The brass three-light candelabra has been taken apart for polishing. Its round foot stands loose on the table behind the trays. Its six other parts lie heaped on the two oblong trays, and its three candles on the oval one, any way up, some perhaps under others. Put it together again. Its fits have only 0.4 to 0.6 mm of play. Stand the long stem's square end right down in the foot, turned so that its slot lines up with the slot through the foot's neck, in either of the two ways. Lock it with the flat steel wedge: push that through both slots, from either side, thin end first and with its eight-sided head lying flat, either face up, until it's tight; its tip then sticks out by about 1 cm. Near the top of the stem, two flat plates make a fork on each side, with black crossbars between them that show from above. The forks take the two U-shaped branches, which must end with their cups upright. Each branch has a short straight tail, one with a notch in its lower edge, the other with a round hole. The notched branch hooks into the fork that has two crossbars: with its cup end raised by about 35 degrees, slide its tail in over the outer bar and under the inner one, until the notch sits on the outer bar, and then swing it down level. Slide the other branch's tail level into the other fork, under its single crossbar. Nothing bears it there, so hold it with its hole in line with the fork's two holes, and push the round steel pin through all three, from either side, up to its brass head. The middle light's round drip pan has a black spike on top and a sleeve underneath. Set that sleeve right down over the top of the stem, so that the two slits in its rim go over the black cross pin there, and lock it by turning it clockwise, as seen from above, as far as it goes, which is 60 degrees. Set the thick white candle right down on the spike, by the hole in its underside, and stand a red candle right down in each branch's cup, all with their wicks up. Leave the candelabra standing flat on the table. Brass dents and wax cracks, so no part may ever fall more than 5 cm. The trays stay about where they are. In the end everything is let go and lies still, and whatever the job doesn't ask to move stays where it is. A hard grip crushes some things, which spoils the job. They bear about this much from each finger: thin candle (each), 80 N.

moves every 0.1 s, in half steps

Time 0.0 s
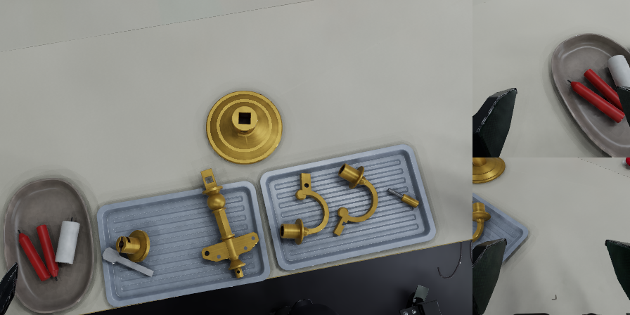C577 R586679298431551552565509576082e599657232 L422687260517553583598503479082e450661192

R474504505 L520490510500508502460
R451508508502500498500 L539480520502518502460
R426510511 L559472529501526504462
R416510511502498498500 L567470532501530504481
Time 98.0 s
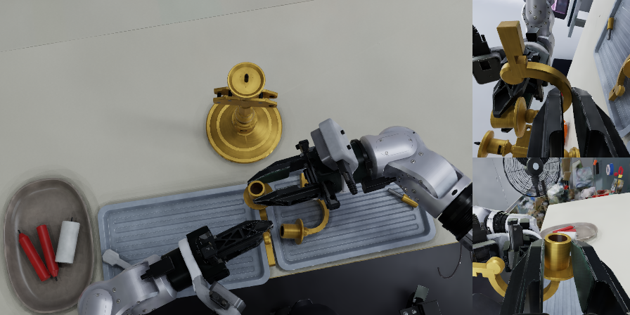C577 R507669277404495471471522593020e581661256 L514680270590495544514597482008e461677210

L500500500500500500492
L500500500500500500492
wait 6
R500500500500500500514
R500500500500500500512
R500500500500500500509
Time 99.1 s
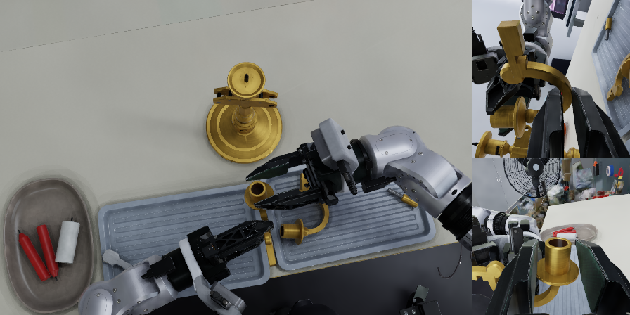C577 R507669277404495471471522593030e581661256 L514681270590496544513597481008e461677210

hold
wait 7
R513502505 L494480509499496506492
R523504507 L487460516499492514492
R540504514500504498500 L478434528500486518492
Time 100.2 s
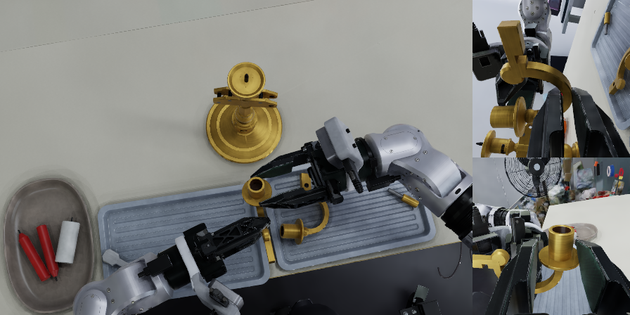C577 R509668278405495471470521593030e581661256 L513679270589501545508598481008e460676210

R547506518500506498500 L475420534502482519492
R544510515498506498500 L477422534503482513492
R539512518500512498500 L473420539507480516492
R537500528506520499500 L472436535503482525492
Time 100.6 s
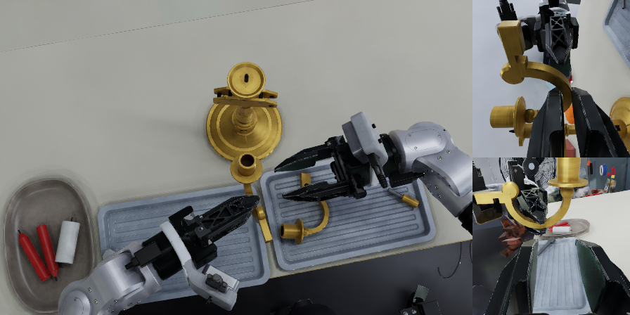C577 R516670281403496476475521595031e585660254 L508666276583513554496598483008e454671212

R532500525506520499500 L475444532504482519492
R523500527509526498500 L471448533504480521492
R518498530513534499500 L465448540505476526492
R521498537515542497500 L457442548510470531492
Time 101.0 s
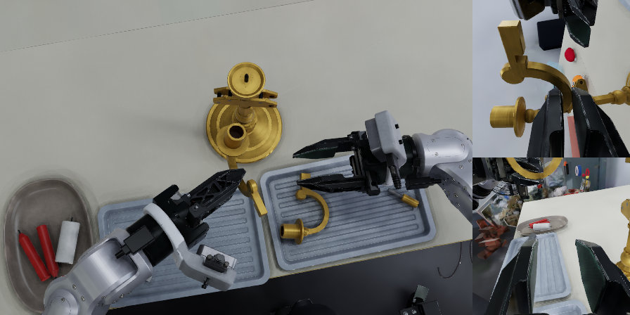C577 R521671285400499492492517598031e589658250 L504657282574523563483597485008e451666217

R521496539517544497500 L457448548510468529492
R521498539517544497500 L453460550512466529492
R521498539517542497500 L450466553516466532492
R521498539517542497500 L448476553518464530492
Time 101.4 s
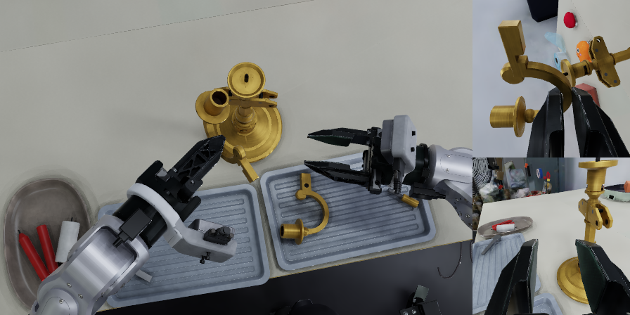C577 R524671291401500515515511598031e592658246 L499650289561528574471595488008e449662222

R521498537517542495500 L450484553519464528492
R518498530515536495500 L448494553521462527492
R515496526513528497500 L448496553525464528492
R509496516509516498500 L448504555528464524492
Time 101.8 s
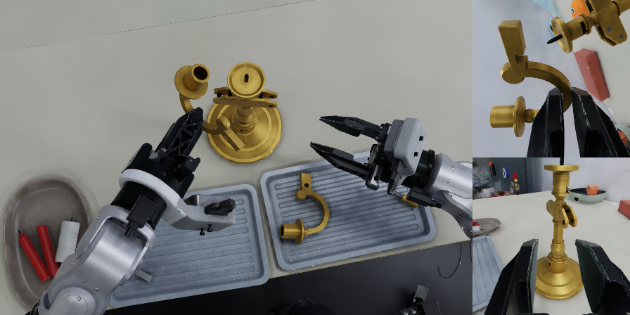C577 R527671297407500537537502593031e594658243 L492650298540527588456589493008e450662225

R507500507505508497500 L448506555530464523492
L448514555530462521492
R504502499e500508492 L446522552532462521492
Re500508492 L449530549533464519492
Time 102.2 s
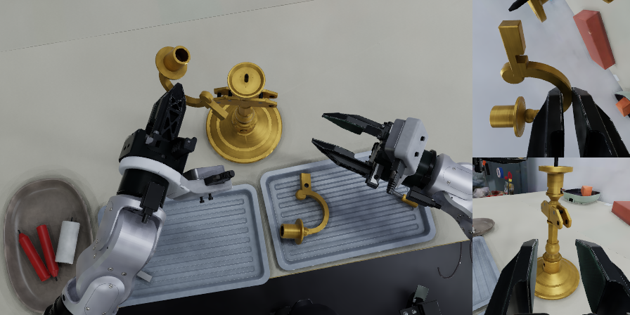C577 R528671298408500540540501592031e594658243 L485654306520515597448585498008e453666225

L453530541531470517492
L461524533526474513492
L470518525522480511492
L479516520518484510492
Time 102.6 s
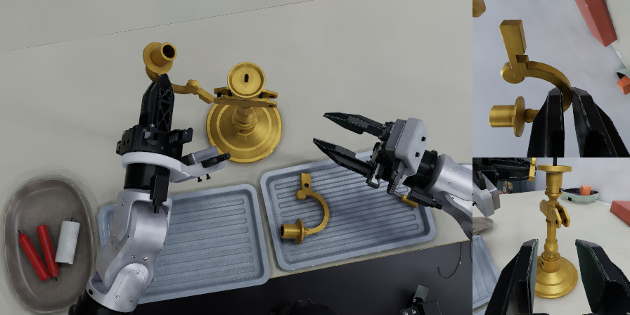C577 R528671298408500540540500592031e594659242 L480661311508504600443582501008e458671225

L485514515515486507492
L487510514513488507492
L488506510511490506492
L491498506509494506492
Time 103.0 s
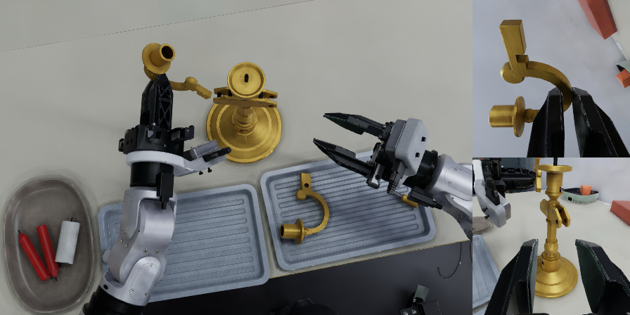C577 R528671298408501540540500592031e594659242 L479664313503499600442581502008e461673225

L495498505507494504492
L499500504507494504492
L501504504507494504492e502498509
L502500502507496506492e496494507
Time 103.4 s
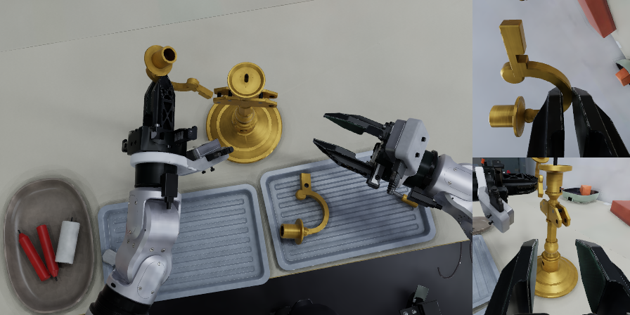C577 R528671297408501540540500592031e594659242 L480666314501498600441581503008e462674225

L500494502505498505492
L498488502
L495486503506498501492
L497484504506496501492
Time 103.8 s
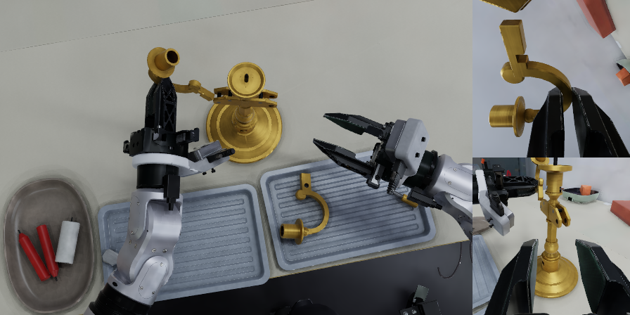C577 R528671297408501540540500592031e594659242 L480667313502498600440580503008e461673226

L495484503506496501492
L498490502
L498494502
L498494502
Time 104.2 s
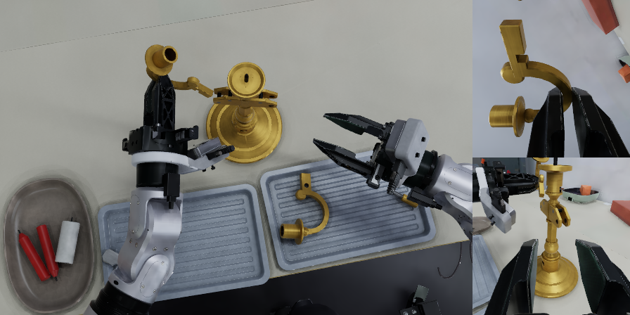C577 R528671297408501540540500592031e594659242 L479666314500495600440580504008e461673226

hold
hold
hold
L504502499
L508506500
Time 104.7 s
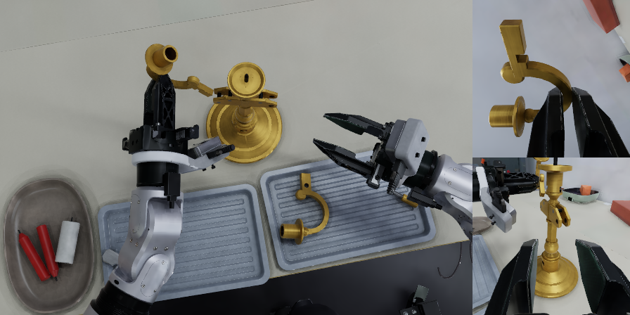C577 R528671297408501540540500592031e594659242 L480665314500495600440580504008e462674226

L511508498500500498492
L513512499
L513512499
L511514498e497496504
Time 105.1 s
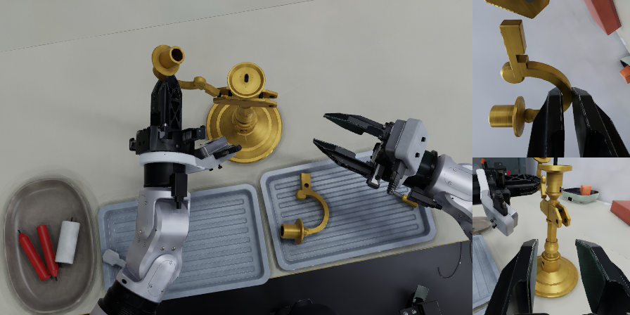C577 R528671297408501540540500592031e594659242 L482666314500494600440580505008e463674227

L509512498e493492505
L507512497
L504510499
L502510500
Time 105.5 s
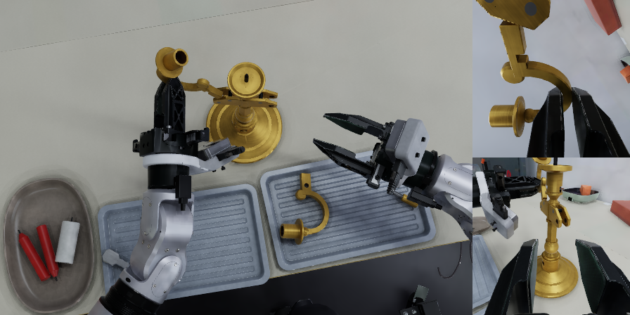C577 R528671297408501540540500592031e594659242 L482666314500493600440580505008e462673227

L502510502
L501510504
L505508505
L505506505e494490509
